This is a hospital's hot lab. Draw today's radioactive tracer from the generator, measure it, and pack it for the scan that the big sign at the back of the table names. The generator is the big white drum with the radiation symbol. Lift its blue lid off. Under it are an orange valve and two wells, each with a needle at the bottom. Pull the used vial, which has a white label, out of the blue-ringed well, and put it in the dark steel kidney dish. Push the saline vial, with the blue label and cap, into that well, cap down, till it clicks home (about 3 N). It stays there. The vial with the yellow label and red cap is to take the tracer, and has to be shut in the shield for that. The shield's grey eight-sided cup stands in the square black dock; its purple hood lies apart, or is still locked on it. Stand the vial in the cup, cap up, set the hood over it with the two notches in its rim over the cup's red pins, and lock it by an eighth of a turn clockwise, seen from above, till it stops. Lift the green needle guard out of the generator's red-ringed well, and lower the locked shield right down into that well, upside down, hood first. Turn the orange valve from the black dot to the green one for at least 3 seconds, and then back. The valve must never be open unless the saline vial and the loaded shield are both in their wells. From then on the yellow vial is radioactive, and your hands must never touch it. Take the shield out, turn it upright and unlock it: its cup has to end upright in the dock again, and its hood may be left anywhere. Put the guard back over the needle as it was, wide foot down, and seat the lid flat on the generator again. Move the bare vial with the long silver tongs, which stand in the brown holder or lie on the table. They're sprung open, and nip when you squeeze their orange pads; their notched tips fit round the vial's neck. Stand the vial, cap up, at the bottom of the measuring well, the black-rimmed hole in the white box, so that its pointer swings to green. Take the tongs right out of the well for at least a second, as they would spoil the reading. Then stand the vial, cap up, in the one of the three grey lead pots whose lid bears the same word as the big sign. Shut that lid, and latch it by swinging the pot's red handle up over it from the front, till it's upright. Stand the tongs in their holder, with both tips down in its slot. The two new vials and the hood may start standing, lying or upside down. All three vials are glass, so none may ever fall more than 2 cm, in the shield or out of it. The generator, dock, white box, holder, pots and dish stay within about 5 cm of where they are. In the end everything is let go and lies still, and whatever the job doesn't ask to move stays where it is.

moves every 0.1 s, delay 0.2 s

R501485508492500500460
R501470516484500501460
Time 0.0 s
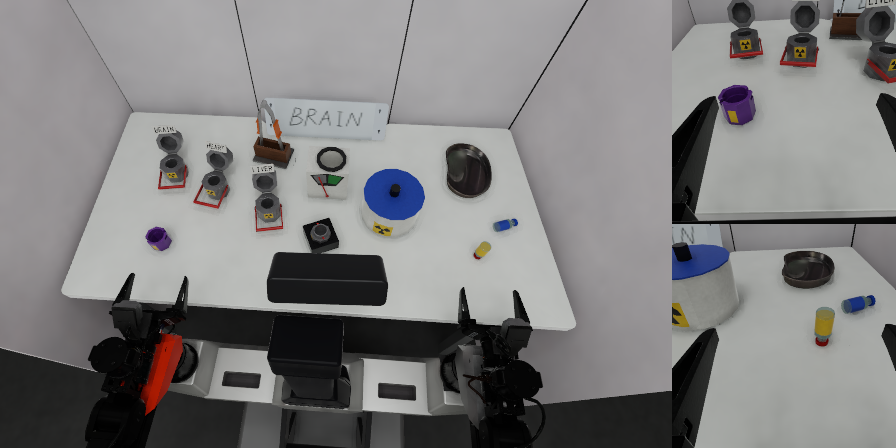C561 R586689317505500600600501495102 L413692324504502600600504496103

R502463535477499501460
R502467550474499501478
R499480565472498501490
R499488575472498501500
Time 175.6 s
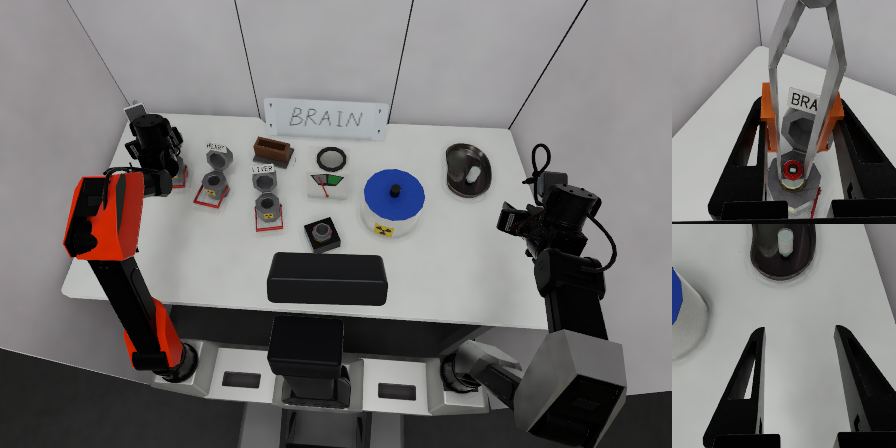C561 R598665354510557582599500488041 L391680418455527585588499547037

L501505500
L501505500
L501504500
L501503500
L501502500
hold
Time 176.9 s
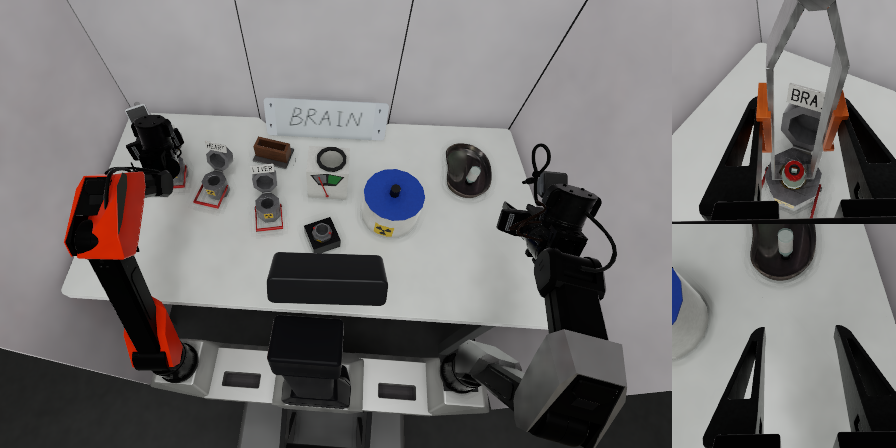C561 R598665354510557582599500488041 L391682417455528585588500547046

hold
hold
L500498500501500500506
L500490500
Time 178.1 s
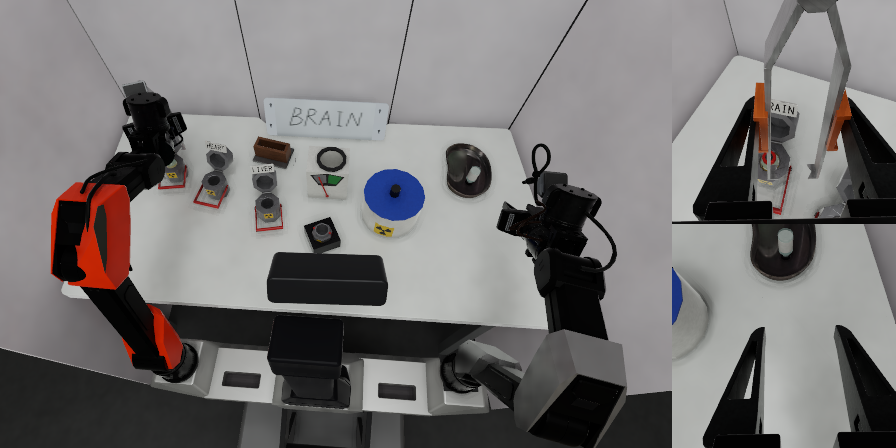C561 R598665354510557582599500488041 L405659412469530590595500532047

L571506522497524500500
L569515524498522500500
L568520525498520501500
L559536531498516501500
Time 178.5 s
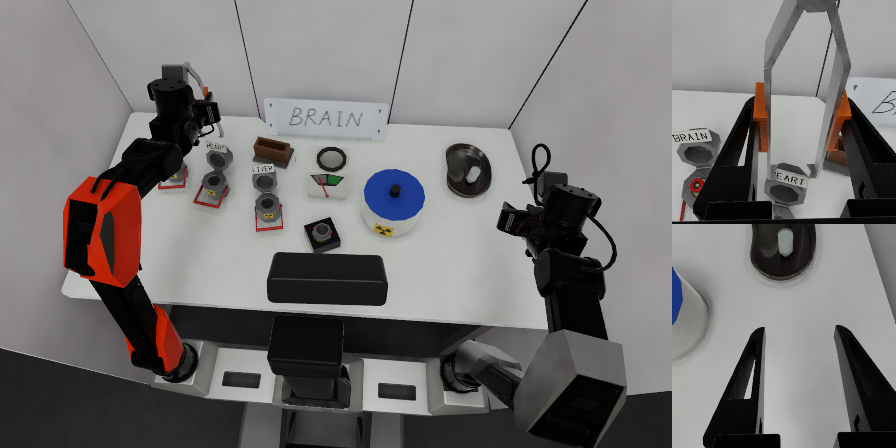C561 R598665354510557582599500488041 L431654418500529596600499501047

L552548535498513501500
L541561535496510502500
L535567532496508502500
L520556520497505501500
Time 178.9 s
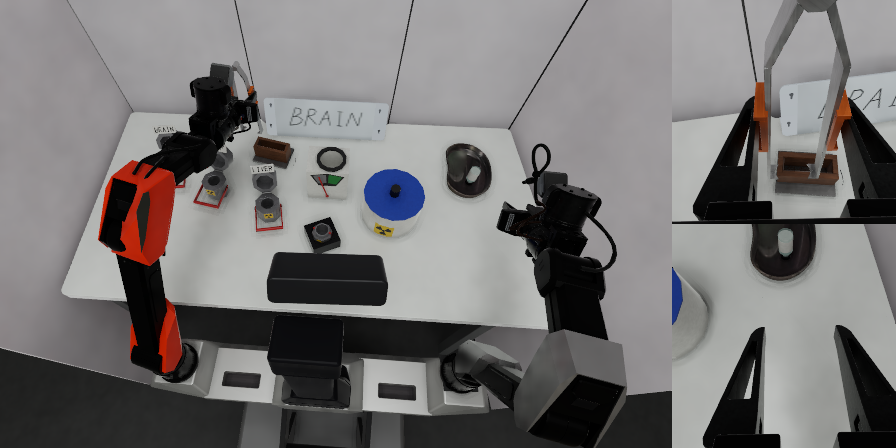C561 R598665354510557582599500488041 L453663429519528594598499480047

L510545509497503501500
L503523503
L501508501
hold
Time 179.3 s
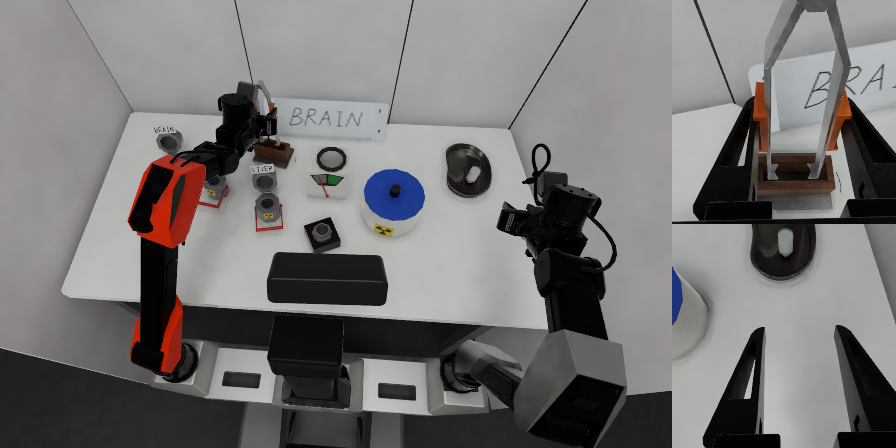C561 R598665354510557582599500488041 L460681436524531592597499475047

hold
hold
hold
hold
hold
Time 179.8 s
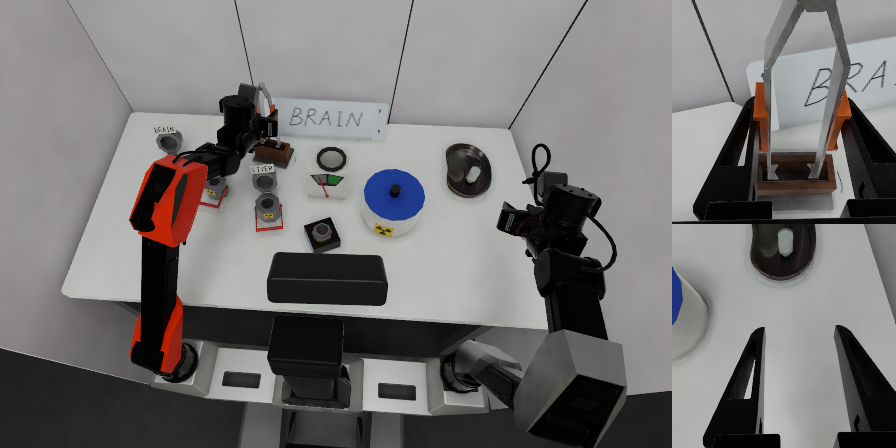C561 R598665354510557582599500488041 L460682436525531592597499474047

L500502500
L501505501
L501506501501500501500
L501509500
L501511500
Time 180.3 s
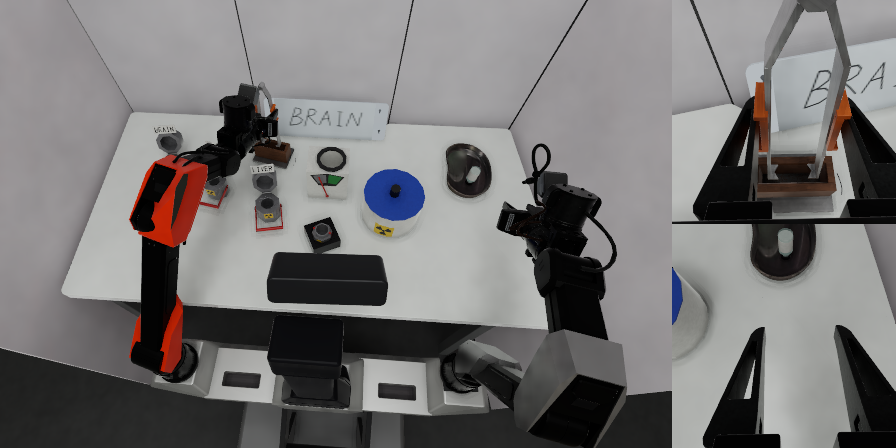C561 R598665354510557582599500488041 L460682436525530592597500474047

L501511500
L501511500
L500511500
L500511500
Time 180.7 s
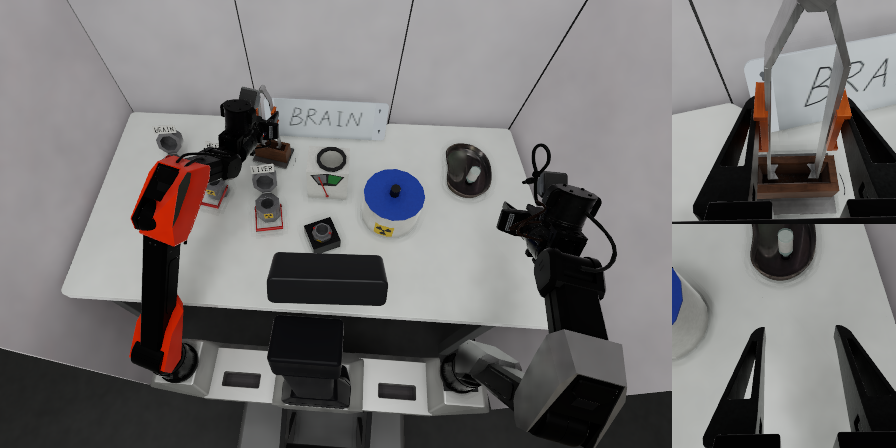C561 R598665354510557582599500488041 L460684436525529592596500474047

L500511500
L500511500
L500512500
L500511500
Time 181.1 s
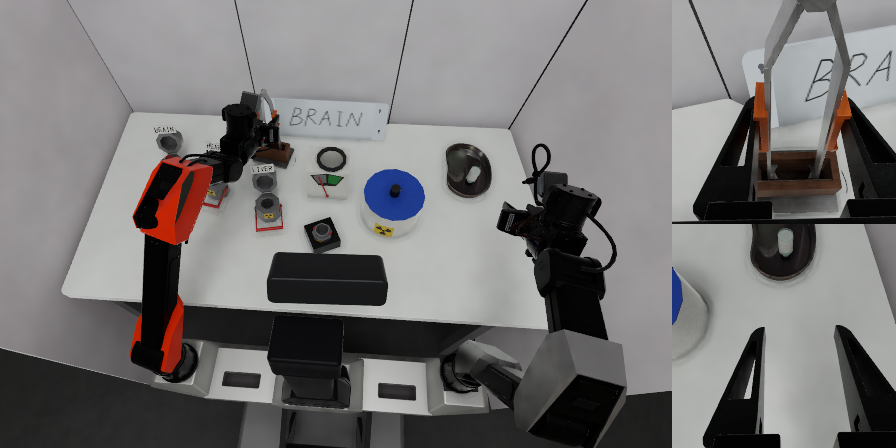C561 R598665354510557582599500488041 L460687436525529592596500474047

L500512500
L500511500
L500511500
L500511500
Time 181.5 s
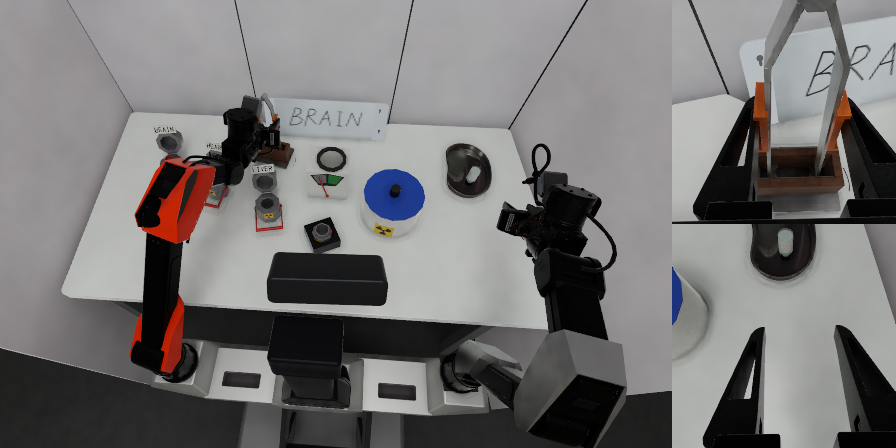C561 R598665354510557582599500488041 L460690436525529592596500474047

L500509500
L500508500
L500507501
L500507501
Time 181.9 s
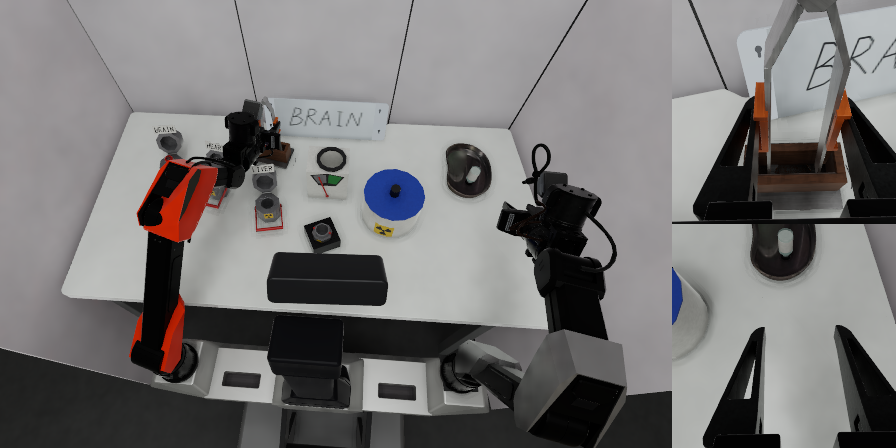C561 R598665354510557582599500488041 L461693436525529592596500474047

L499508500
L499506500
L499505500
L499504500
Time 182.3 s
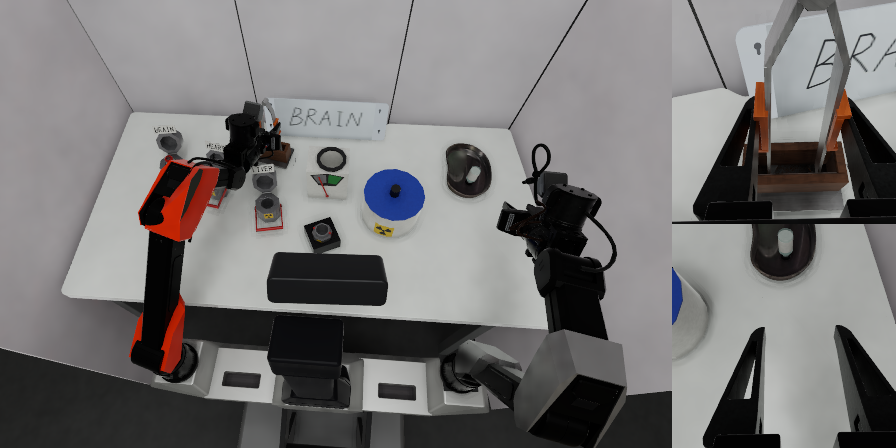C561 R598665354510557582599500488041 L461694436525529592596500474047

L499504500
L499504500
L499504500
L500503500
L500503500
L500503500
L500502500
L500502500
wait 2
L500502500500500500527
L500502500499500500527
L500502499499501500516
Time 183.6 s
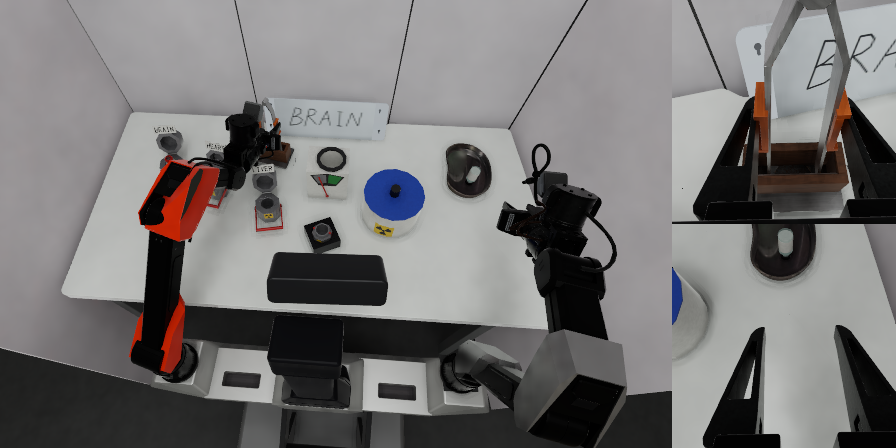C561 R598665354510557582599500488041 L461694436525528593597500474052

L500497500
L500496500
L500496500
L500497500
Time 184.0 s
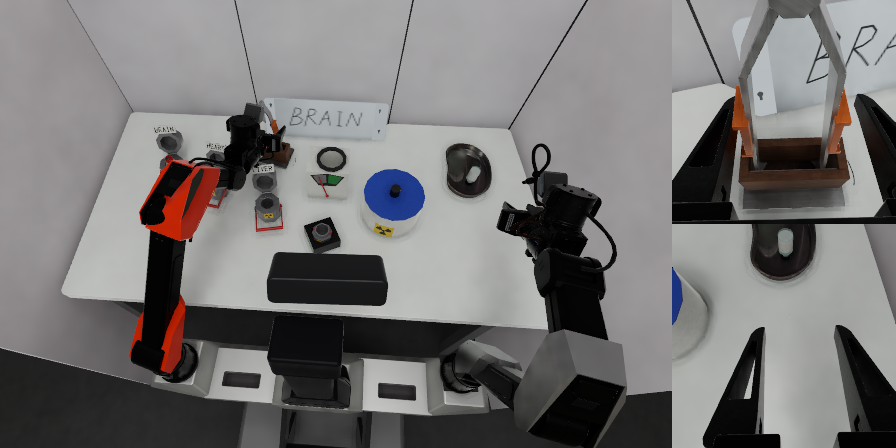C561 R598665354510557582599500488041 L461696436525530592596501473073

L497490489
L493483477
L475466474499498500500
L459452477498496501500
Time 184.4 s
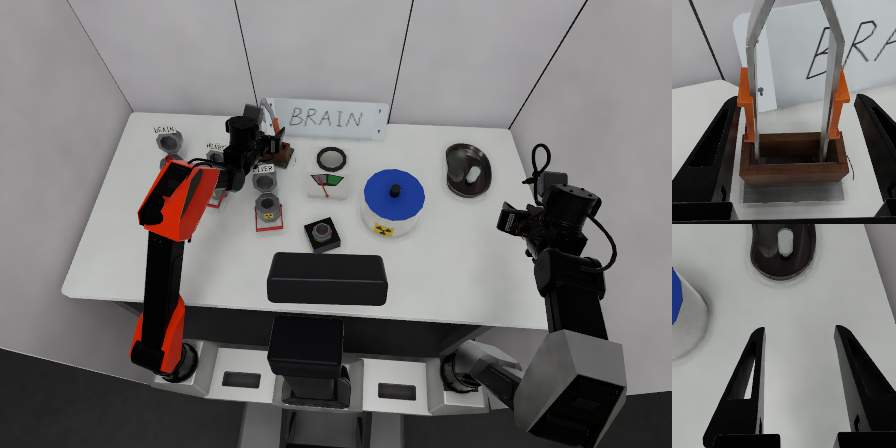C561 R598665354510557582599500488041 L460696433525531591596501473073

L444443479497494502500
L439441479497493502500
L435447478496492502500
L433453477495492501500
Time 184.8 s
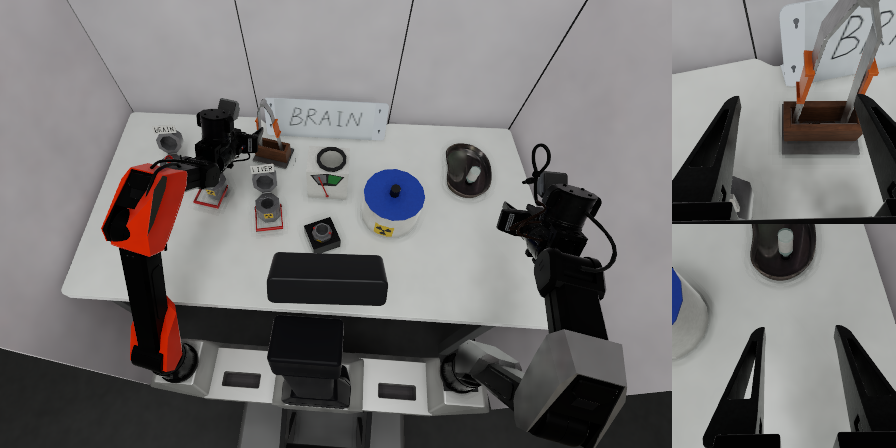C561 R598665354510557582599500488041 L445684424520540589597502477073

L428471487494491501500
L425486497493490501500
L426509510491490500500
L429527519490491499500
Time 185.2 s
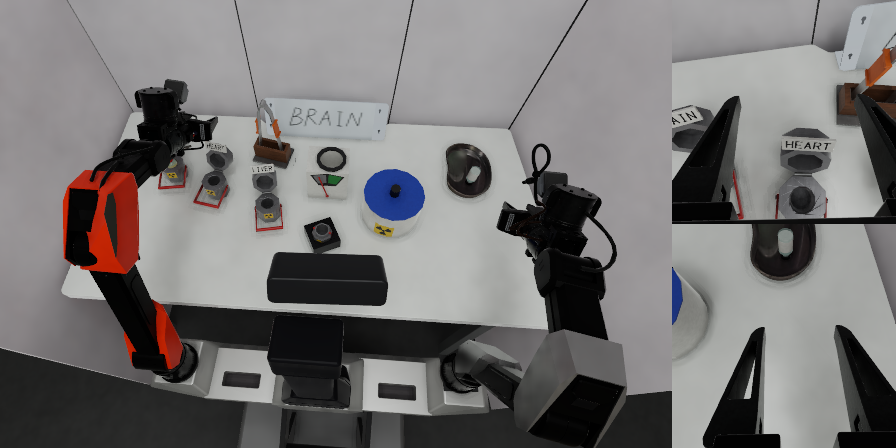C561 R598665354510557582599500488041 L420670418511548587599502486073

L438536520490493499500
L445539516490493498500
L468527509494496499500
L486515504497498500500
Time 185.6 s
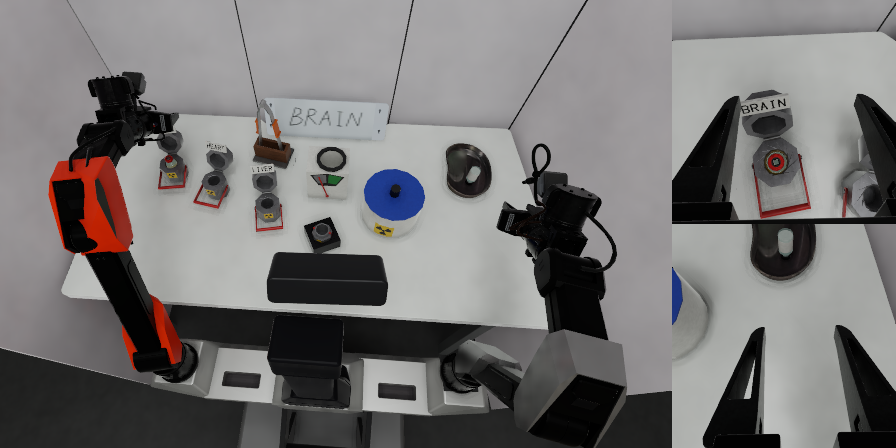C561 R598665354510557582599500488041 L395676424503557582600501496073

L499506501
hold
hold
hold
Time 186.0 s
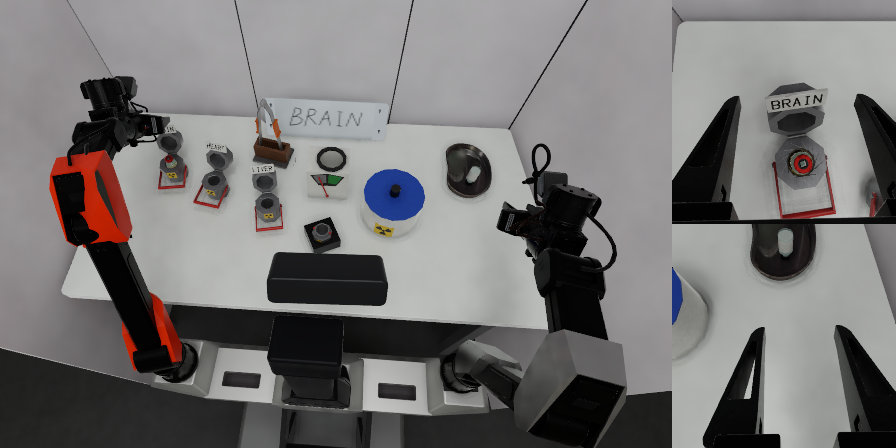C561 R598665354510557582599500488041 L389681425501560580600500499073

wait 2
L501507508500501500467
L502514516500501500467
L502522523499501499479
L501529527
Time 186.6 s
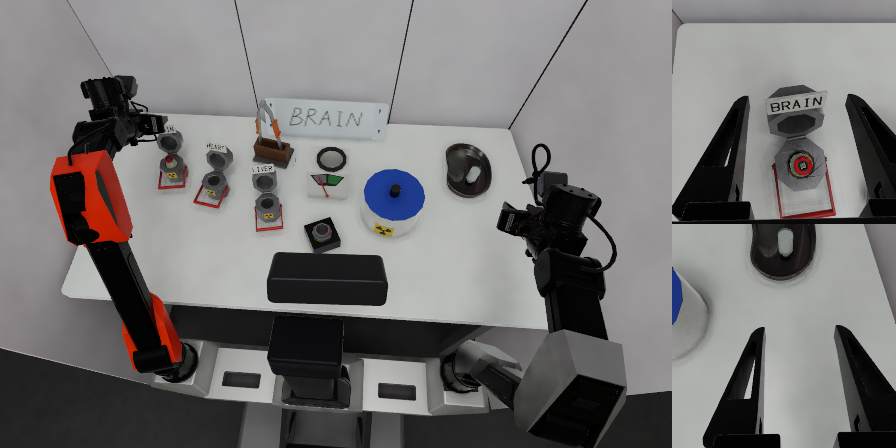C561 R598665354510557582599500488041 L389682427501559580600500498053

L499530526
L498531523
L499530513
L500528504
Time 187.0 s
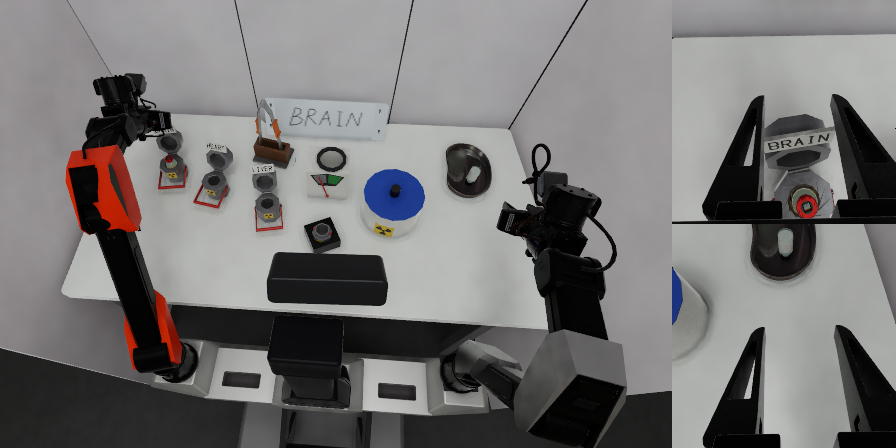C561 R598665354510557582599500488041 L390688436502559581600500497041

L502514487500500500500
L503498474502500500500
L505495463501500500500
L504497461501500499500
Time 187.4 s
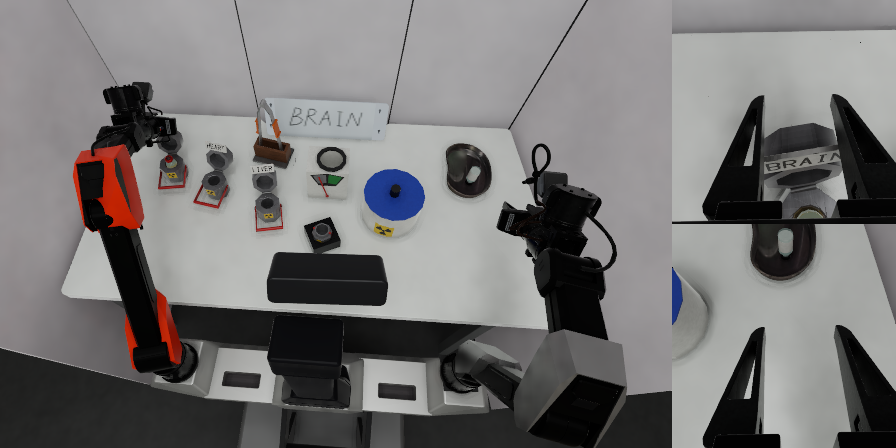C561 R598665354510557582599500488041 L390695437502557582600501497041

L504503461501500499500
L503506462502499500500
L502510465
L501513467503499500500
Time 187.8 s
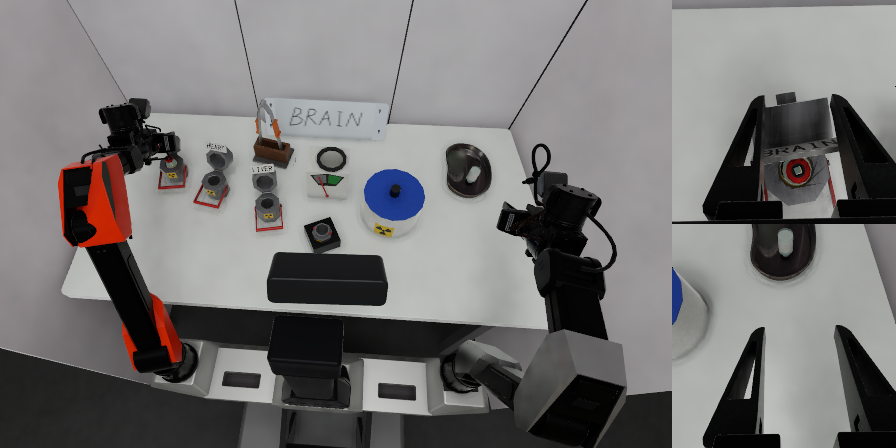C561 R598665354510557582599500488041 L392695424503555583600500496041

L501517472504500500500
L501523475
L500525481502499500500
L499526486
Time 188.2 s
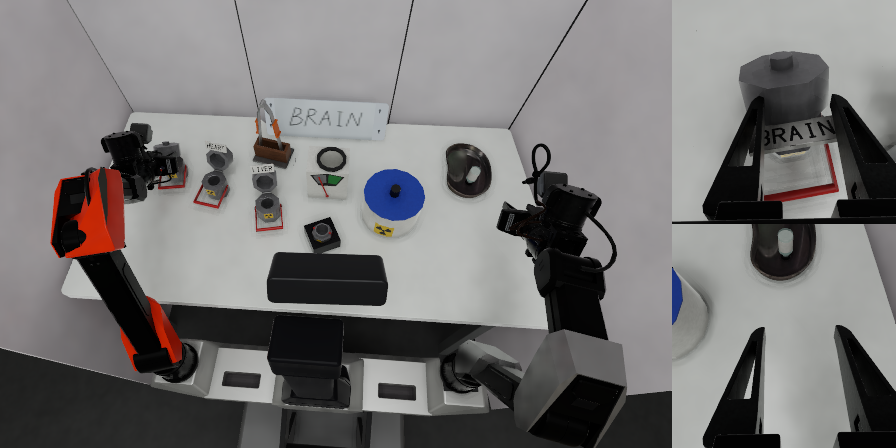C561 R598665354510557582599500488041 L393702413503551586600500497041

L499522491
L498517495499500499500
L498512498
L497510498
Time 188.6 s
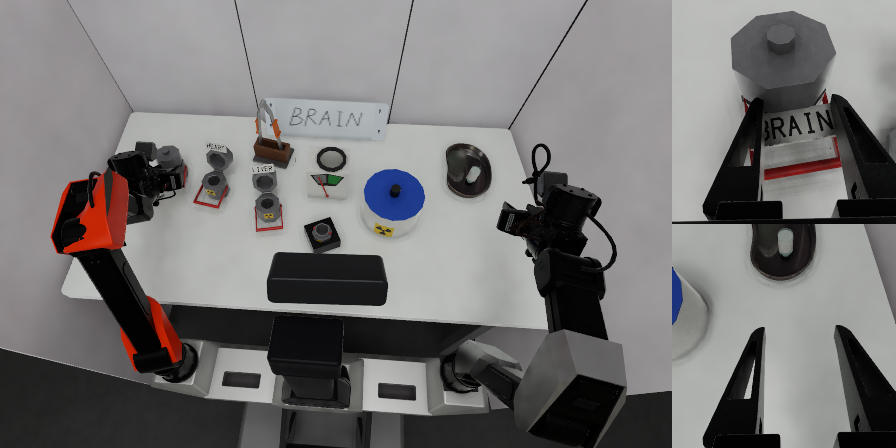C561 R598665354510557582599500488041 L394709408502550587600501497041

L498508498
L498505499
L499497488
L501490476
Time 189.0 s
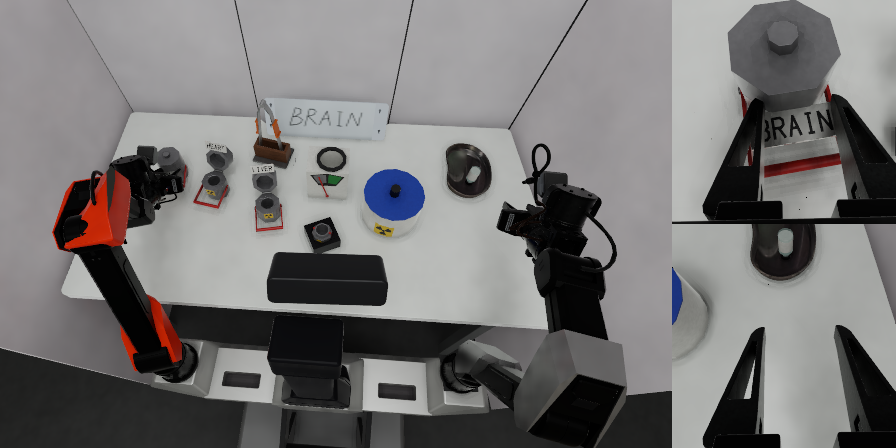C561 R598665354510557582599500488041 L394712408503550587600500496041

L502500467
L502508466
L500519477
L499526489
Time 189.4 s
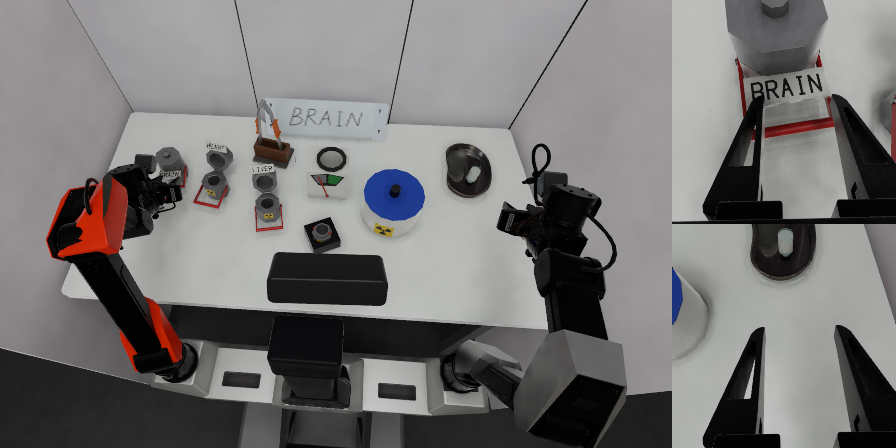C561 R598665354510557582599500488041 L395712399503550587600500496041

L498526498
L498526499
L498518499
L498510499
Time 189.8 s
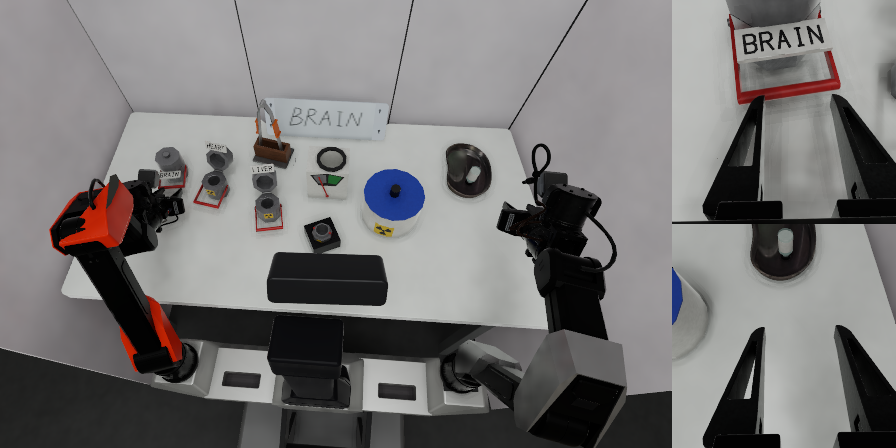C561 R598665354510557582599500488041 L395719395503549587600501497041

L498503499
hold
hold
hold
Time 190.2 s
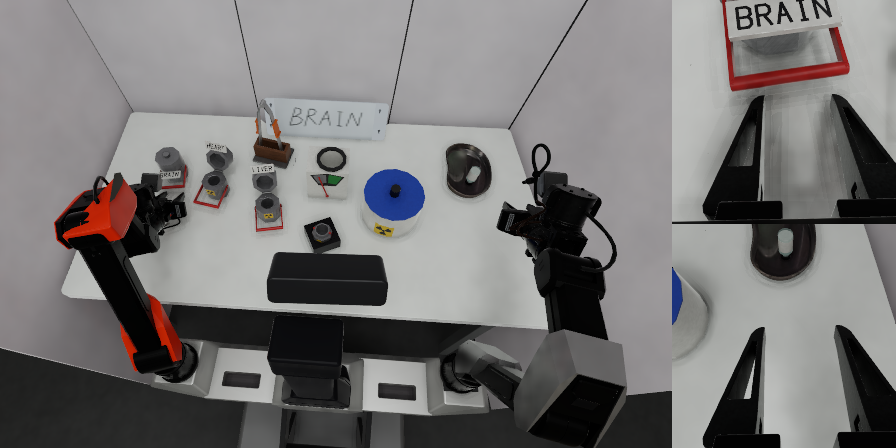C561 R598665354510557582599500488041 L395722395503550586600500497041

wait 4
L499500506
L498499512
L497498516
L497500515
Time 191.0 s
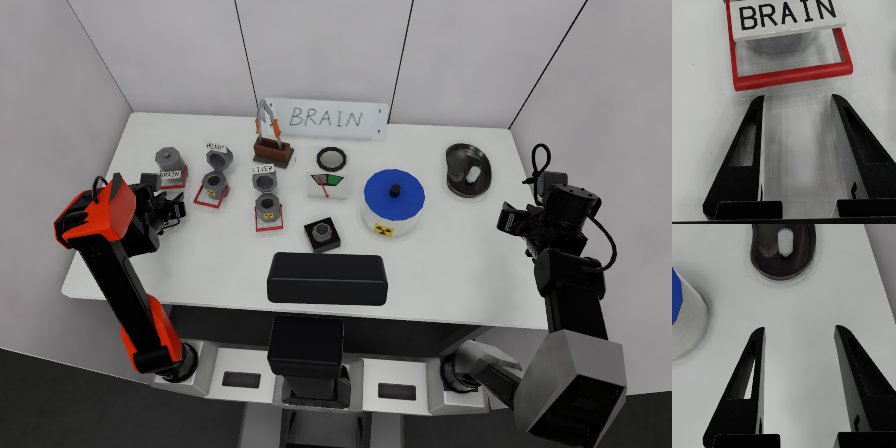C561 R598665354510557582599500488041 L394722396503550586600500497041

L499491508
L500481502
L500471502
L500465506503499501500
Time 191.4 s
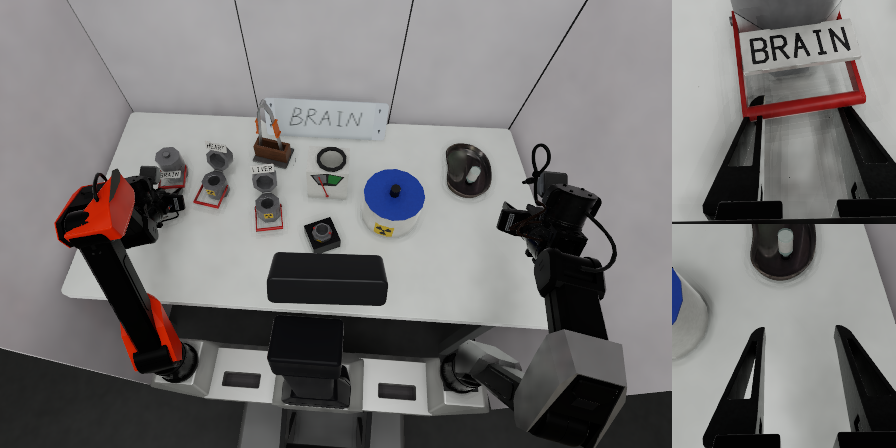C561 R598665354510557582599500488041 L393722400503552585600499497041

L499466512504499501500
L499468516503500501500
L499473520
L499476523
